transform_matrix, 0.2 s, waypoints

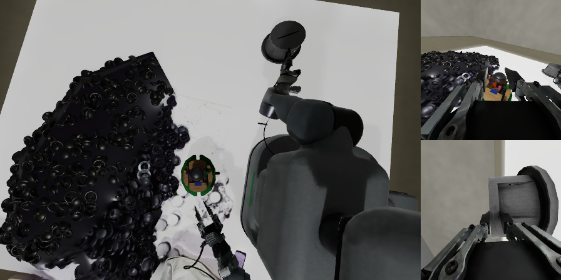R -90 -783 113, -1 -100 0, 0 0 -100, 21. L 259 82 358, 59 -79 -17, -78 -61 11, 38. Camera 246 -89 1187, 2 -12 -99, -99 -16 0
right matrix: -1.000 0.003 -0.007 -0.090 0.007 -0.002 -1.000 -0.783 -0.003 -1.000 0.002 0.113; gripper: 0.021
left matrix: 0.188 -0.783 0.593 0.259 -0.066 -0.613 -0.787 0.082 0.980 0.109 -0.167 0.358; gripper: 0.038

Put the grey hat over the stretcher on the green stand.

right matrix: -1.000 0.004 -0.009 -0.090 0.009 -0.002 -1.000 -0.783 -0.004 -1.000 0.002 0.113; gripper: 0.000
left matrix: 0.235 -0.759 0.607 0.262 -0.041 -0.632 -0.774 0.077 0.971 0.157 -0.180 0.355; gripper: 0.037
